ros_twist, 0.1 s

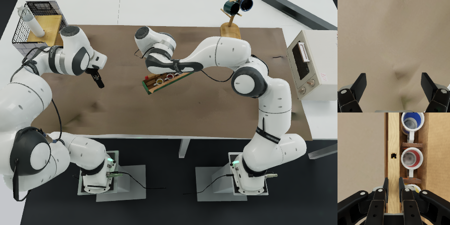R 495 75 77, 10 -20 -97, -86 -51 1, 18. L 374 389 163, 0 0 -100, -86 -50 0, 85. Camera -203 21 1079, 40 0 -92, 1 -100 0

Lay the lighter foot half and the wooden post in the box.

right_twist: {linear: {x: 0.000, y: -0.003, z: 0.004}, angular: {x: 0.00, y: 0.00, z: 0.00}}
right_gripper: {position: 0.000}
left_twist: {linear: {x: 0.000, y: 0.000, z: 0.000}, angular: {x: 0.00, y: 0.00, z: 0.00}}
left_gripper: {position: 0.084}
